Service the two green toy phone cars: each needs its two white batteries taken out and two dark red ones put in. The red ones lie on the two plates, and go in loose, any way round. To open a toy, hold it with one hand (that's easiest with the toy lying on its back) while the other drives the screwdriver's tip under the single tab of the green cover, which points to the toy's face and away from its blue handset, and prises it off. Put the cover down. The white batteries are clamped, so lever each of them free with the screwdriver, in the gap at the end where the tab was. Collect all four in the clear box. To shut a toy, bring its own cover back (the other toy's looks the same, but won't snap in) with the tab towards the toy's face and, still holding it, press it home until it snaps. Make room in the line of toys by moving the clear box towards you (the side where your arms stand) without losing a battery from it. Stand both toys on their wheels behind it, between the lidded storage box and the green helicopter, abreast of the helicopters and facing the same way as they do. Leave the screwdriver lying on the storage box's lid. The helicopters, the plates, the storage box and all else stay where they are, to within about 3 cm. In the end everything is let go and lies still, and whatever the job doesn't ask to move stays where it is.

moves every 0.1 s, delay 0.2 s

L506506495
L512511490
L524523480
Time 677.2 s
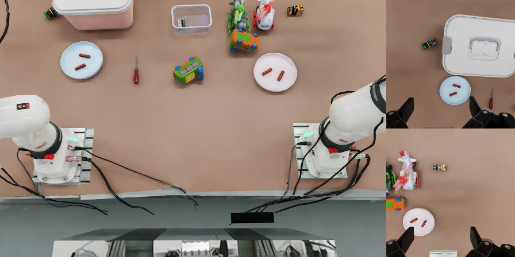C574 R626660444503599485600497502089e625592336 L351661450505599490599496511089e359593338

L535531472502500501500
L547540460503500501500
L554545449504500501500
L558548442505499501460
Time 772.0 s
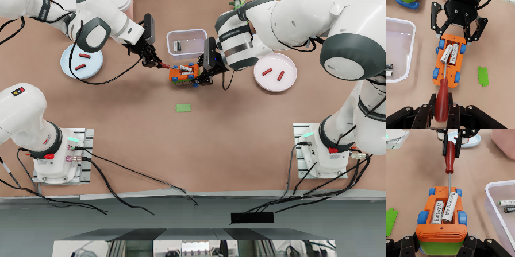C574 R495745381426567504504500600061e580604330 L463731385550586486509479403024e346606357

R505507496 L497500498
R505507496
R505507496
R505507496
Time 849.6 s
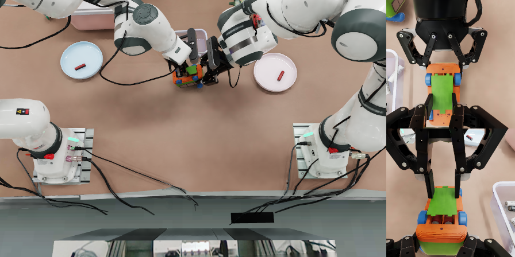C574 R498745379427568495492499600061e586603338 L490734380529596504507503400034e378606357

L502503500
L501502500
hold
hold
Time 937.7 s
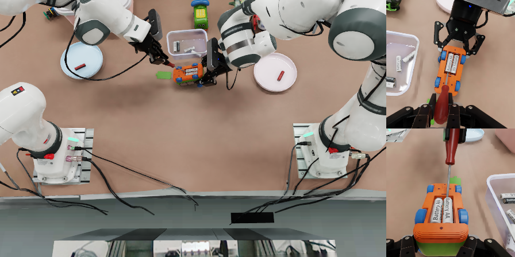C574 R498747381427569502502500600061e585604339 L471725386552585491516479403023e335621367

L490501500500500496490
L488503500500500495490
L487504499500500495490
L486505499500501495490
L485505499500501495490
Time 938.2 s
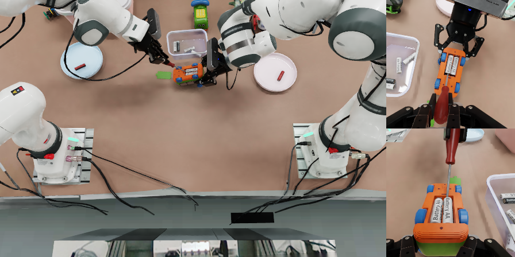C574 R498747381427569502502500600061e585604339 L471724386555583491516478404023e333622368

L485506499501501495490
L485507499501501494490
L485507499501501494490
L485508499501501494490
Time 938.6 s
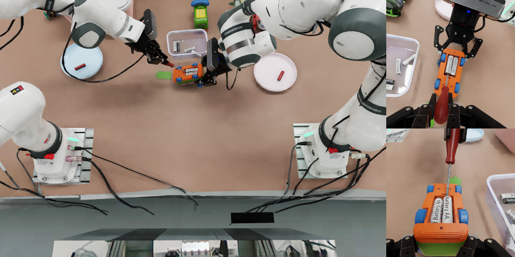C574 R498747381427569502502500600061e585604339 L470725386560580490515477404023e331625368

R502500501 L485507497501501494490
R505500504 L486505496501501494490
R505500504 L486504496501501494490
R505500504 L485503496501501495490
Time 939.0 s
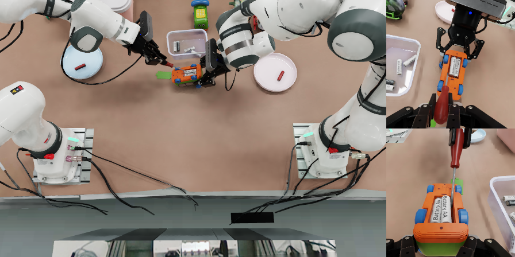C574 R497747380427569501501500600061e585604339 L469727387564576490513476404023e328628369

R505500503 L486502496501500496490
R505500503 L487501496
R505500503 L487500496
R505500503 L488500496
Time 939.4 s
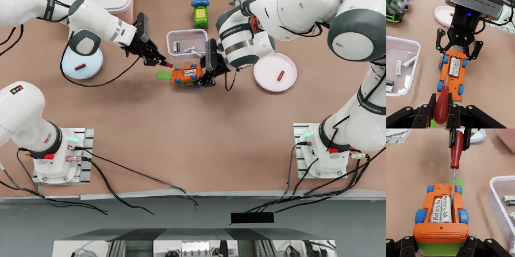C574 R497747380427569501501500600061e585604339 L468728387568572490512475404023e326631370

R505500503 L488500495
R504500502 L489500495
R503500500 L491500496
R503500499 L494500497
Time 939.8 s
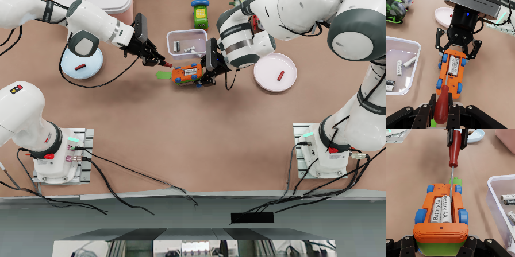C574 R498747381427569501502500600061e585604339 L467728386569571491512476404023e325631369

R502500498 L497500499
R502500498
R502500498
R502500498
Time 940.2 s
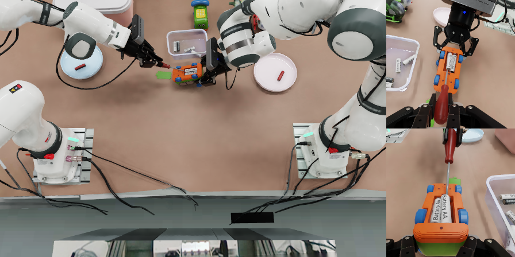C574 R498747381427569502502500600061e585604339 L465728385570571490511476404023e323631368

R502500498 L501500502
R502500498 L501501501
R501500498 L502501501
L502501500
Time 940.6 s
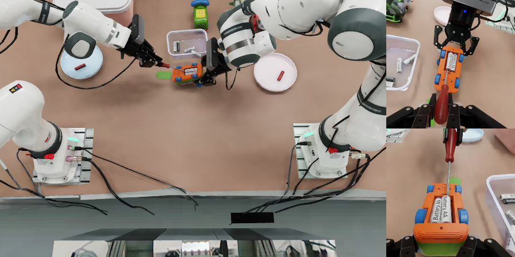C574 R498747381427569502502500600061e585604339 L465728385569572491512477403023e324629368

hold
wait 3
L501499501499500503490
L501496501499500505490
L500494501500500507490
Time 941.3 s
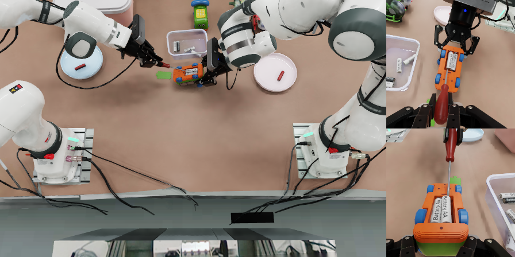C574 R498747381427569502502500600061e585604339 L465728385569572491512477403023e325628367

L500491502500500509490
L499489503501500511490
L499488504502499512490
L500485504503498515490
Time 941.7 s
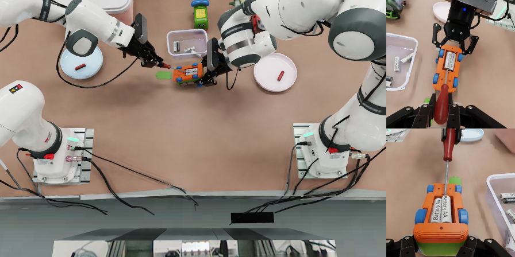C574 R499747381427569502502500600061e585604339 L466727384565575489512476404023e326626367

L501483503504497517490
L503481503505497520490
L504480504506497521490
L505481505506497520490
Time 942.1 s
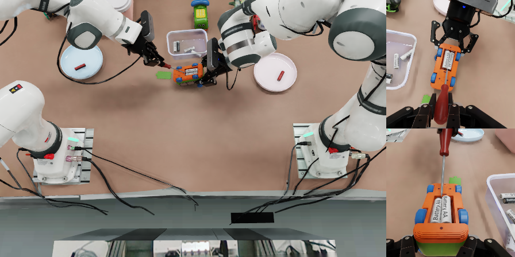C574 R499747381427569502502499600061e585604339 L467723382555583490516478404023e330620364

L506482507506497519490
L506484510505498517490
L506485512504498515490
L505487513503498512490
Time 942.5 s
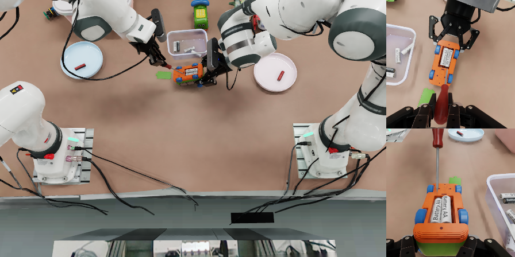C574 R499747381427569502502499600061e585604339 L469718380538592494521484404023e339610360

L504488513502498510490
L501490513501499507490
L499492513501499504490
L497493513
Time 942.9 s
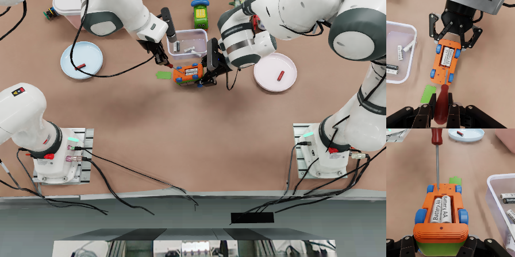C574 R498747381427569502502499600061e585604339 L471716380527596496523489403023e347606358

L496495512
L495495512
L496495512
L497495510
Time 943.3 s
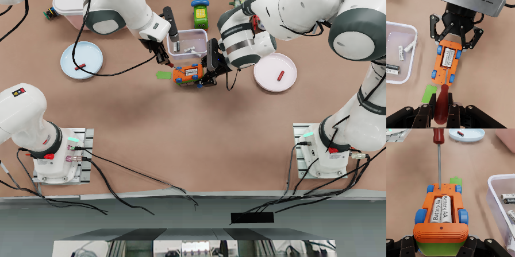C574 R498747380427569501501499600061e585604339 L472715380525597496523490403023e348606358

L498496507
L498498503
hold
L499500497
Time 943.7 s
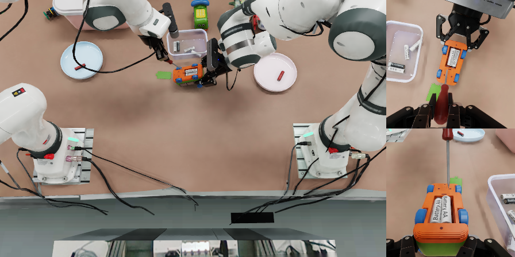C574 R498747380427569501501499600061e585604339 L471714383524597497525491403023e348606358

L500500497
L500500497
L500500497
L500500497
L500501497
L500501497
L500501498
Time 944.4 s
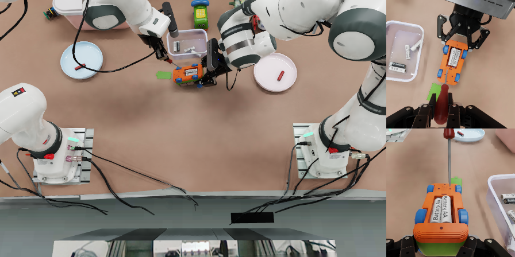C574 R498747380427569501501500600061e585604339 L471714383524597498525491403023e348606357

L500501498
hold
hold
hold
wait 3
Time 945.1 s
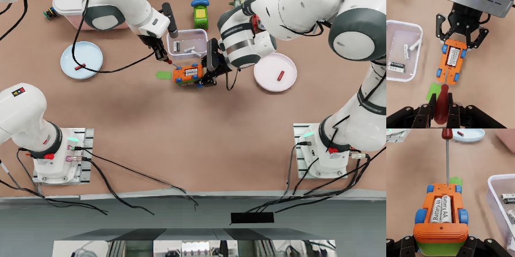C574 R498747380427569501501500600061e585604339 L471714383524597497524491403023e347606358

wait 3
L503502500500500501490
L506504500500500502490
L508505500500500503490
L510507501500499504490
L510506503500499503490
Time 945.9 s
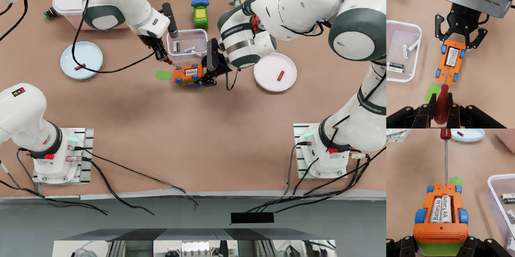C574 R498747380427569501502500600061e585604339 L471714382524597496524490403023e348607358

L509505505501498503490
L508504507501498502490
L507504507501498502490
L508505507501498502490
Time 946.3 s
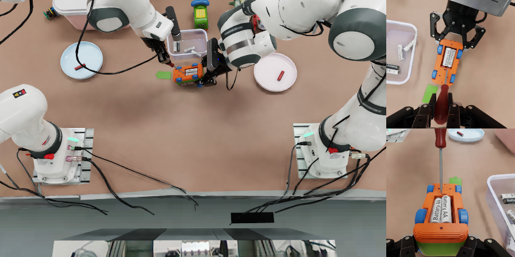C574 R498747381427569502502499600061e585604339 L473716381523597495523489403023e350607360

L508506507502498502490
L509507507502498502490
L509507507502498501490
L508507507502497501490
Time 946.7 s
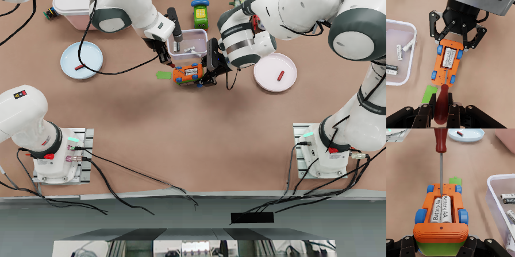C574 R498747381427569502502499600061e585604339 L473718381522597494523489403023e352608360

L508507507502497501490
L507505508502497501490
L507503508503497500490
L506501508503497500490
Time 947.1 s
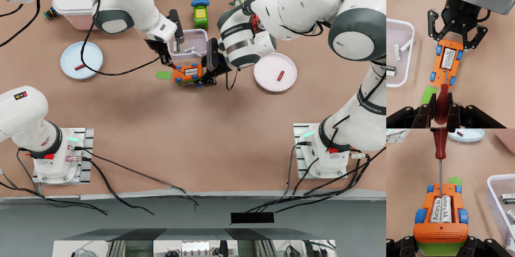C574 R498747381427569502502499600061e585604339 L474720381522597493523488403023e353608361

L506501508503497500490
L506500508503497500490
L506500507503498500490
L505500507503498500490
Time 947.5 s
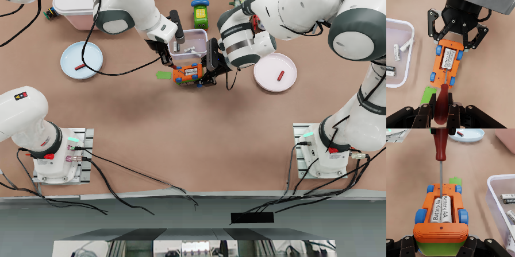C574 R498747381427569502502499600061e585604339 L474721381522597493523488403023e354608362

L504499507503499500490
L503499506503499500490
L502499505
L500500503
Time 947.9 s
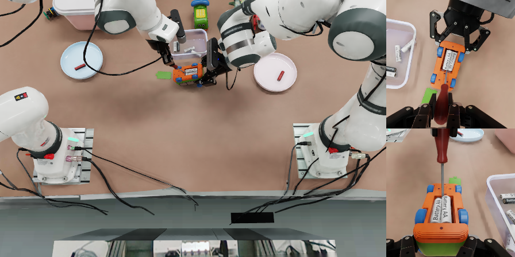C574 R498747381427569502502499600061e585604339 L476721382522597494525489404023e355608362

L497500502
L496501502
L496501502
L496501502
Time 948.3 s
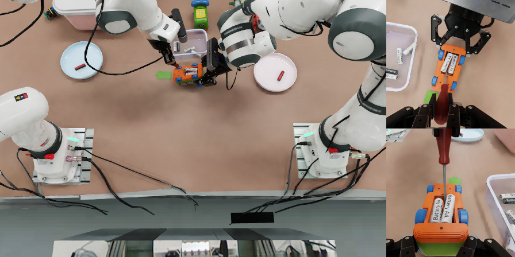C574 R498747381427569502502500600061e585604339 L477720382523597496525490404023e356608362

L496501502
L496501501
L497501501
L498500499
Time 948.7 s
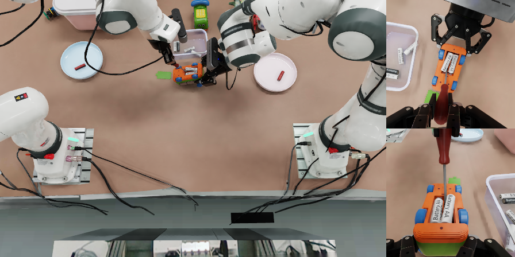C574 R498747381427569502502500600061e585604339 L477720383522597496525491404023e356608361

L499500498
L500500496
R502500501 L501500495
R502500502 L501500495
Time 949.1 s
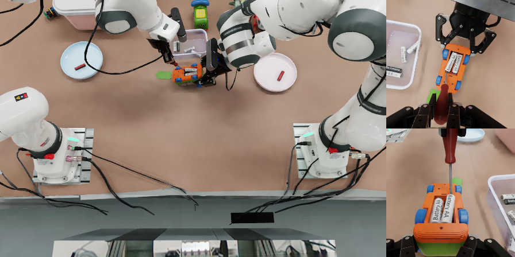C574 R498747380427569501502500600061e585604339 L476721384521598498526492404023e356607361

R502500502 L501500495
R502500502 L499496497
R502500502 L498492498
R502500502 L496489500498501500490
R502500502 L495486502
R502500502 L494486502
R502500501 L494486501498501502490
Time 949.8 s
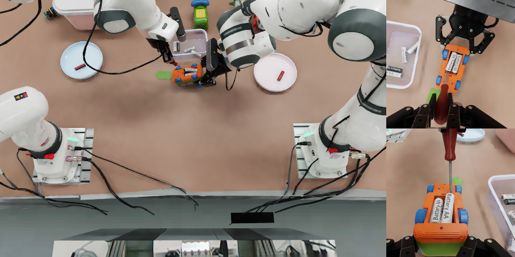C574 R498747380427569501501500600061e585604339 L475719384522598498526492404023e355607360

L495490499497502502490
L497493498497502501490
L498496498497502501490
L498496498497502501490
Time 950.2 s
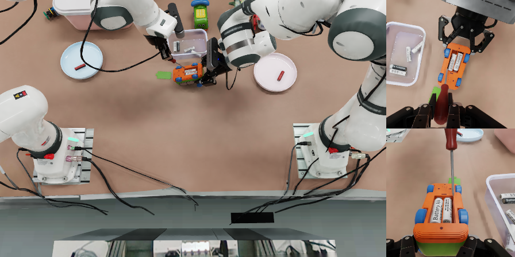C574 R498747381427569502502500600061e585604339 L474716385522598499526493404023e353606359

L499497498497502501490
L499497498497502501490
L499496499497502501490
L500496501
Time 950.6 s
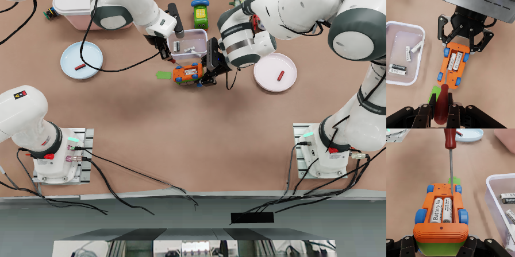C574 R498747381427569502502500600061e585604339 L474716385521598498526493404023e353606359

L502496501
L503497501
L503499499
L502500498
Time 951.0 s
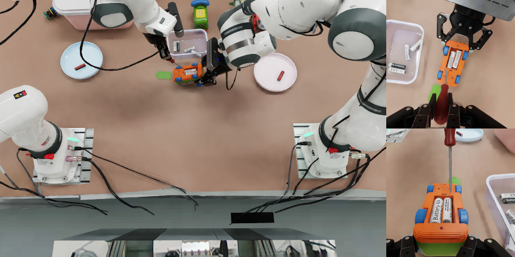C574 R498747381427569502502500600061e585604339 L473715385520598497525492403023e353606359

L502501497
L502501498
L502501498
hold
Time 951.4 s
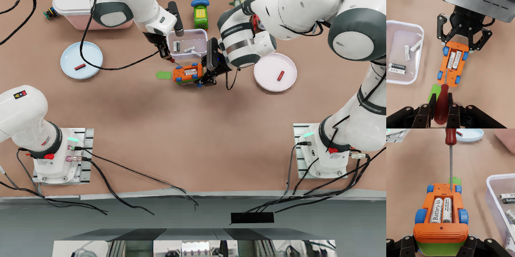C574 R498747381427569502502499600061e585604339 L473715385520598496525491403023e353606359

hold
hold
hold
L500501502
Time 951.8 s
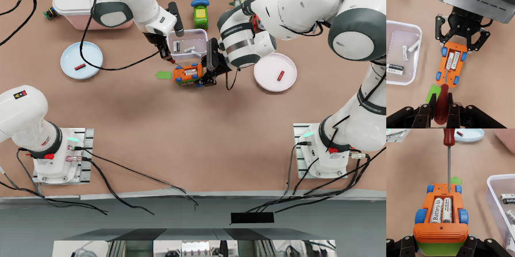C574 R498747381427569502502499600061e585604339 L474715384521598495524490404023e352607360

L499501502
L499501502
L497502500
L495502498
L495503497501499500490
L495504496
L496506496
L497507497
L499508497
L500509498
L502510498
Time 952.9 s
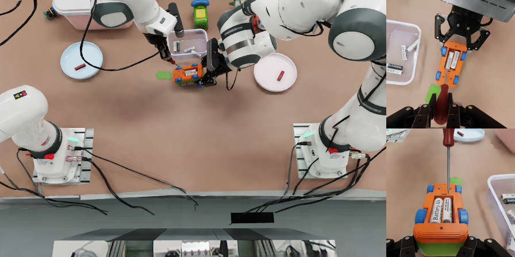C574 R498747380427569501502499600061e585604339 L473716384520598495524490403023e353607360

L503510499
L505510500502499498490
L505511500502499498490
L506513500502499498490
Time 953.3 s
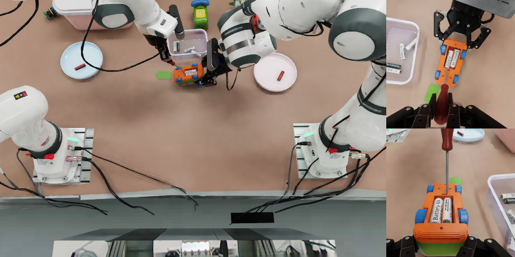C574 R498747380427569501502499600061e585604339 L473717383519598494524489403023e353607361

R498500501 L506515500502499499490
R498500501 L505514500
R497500501 L500500500500500500490
R497500501
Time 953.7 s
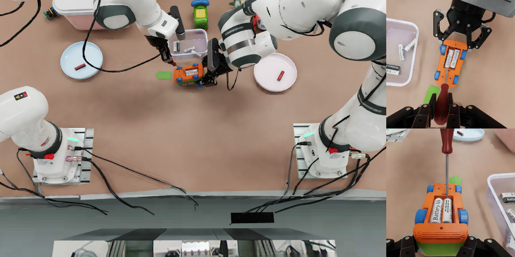C574 R499747380428569502502499600061e585604339 L474718383520598494524489403023e354608361

R497500501
R497500501
R497500501 L498497499
R497500501 L497493498501499501490
R497500501 L496491495
R498500501 L496490493502499502490
R498500502 L495492491
